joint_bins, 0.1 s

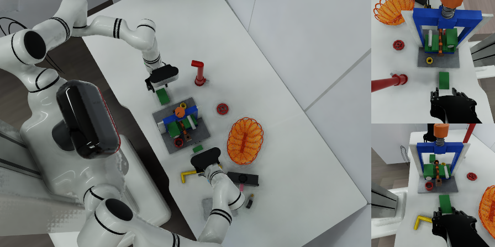R joints 31 85 -139 -71 -85 -46 -249, 304 -143 32, 5 49 -87, 99 -10 0, 36. L joints -34 -97 119 79 124 80 -121, 300 182 46, -2 -15 -99, -99 10 0, 46. Camera 144 -314 1347, 13 24 -96, 87 -49 -1

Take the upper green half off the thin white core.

128 130 128 130 128 128 126 0 128 128 128 128 128 128 128 216
